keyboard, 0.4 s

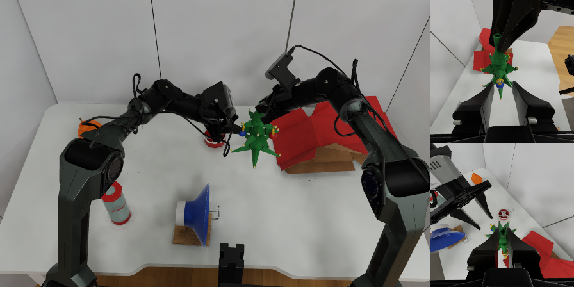R 122 713 680, -57 71 41, 58 0 81, 13. L 52 759 662, 80 58 12, 16 -1 -99, 37. Camera 980, 0 79 62, 100 0 0

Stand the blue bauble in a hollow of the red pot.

R> x13 L> d10 f8 x1
